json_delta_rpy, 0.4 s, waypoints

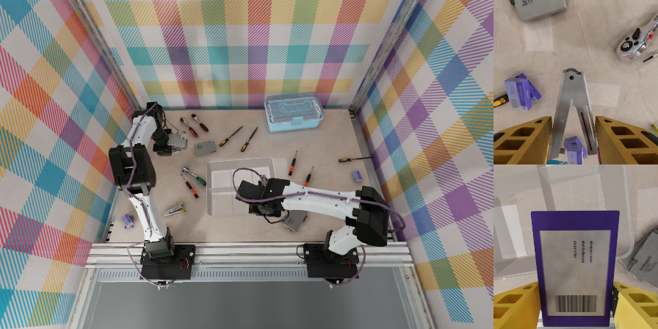R 143 -55 121, 26 2 -97, -10 -99 -4, 57. L 427 349 93, 13 -3 -99, -99 -3 -13, 38. Camera -162 6 950, 51 0 -86, 0 -100 -1

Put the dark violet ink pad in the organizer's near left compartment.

{"right": {"position": {"x": 24.8, "y": 138.0, "z": -8.8}, "rotation": {"roll": 0.3, "pitch": 1.4, "yaw": 10.1}, "grip": 0.49}, "left": {"position": {"x": -0.7, "y": 0.0, "z": 10.1}, "rotation": {"roll": 0.0, "pitch": -1.6, "yaw": -0.5}, "grip": 0.25}}
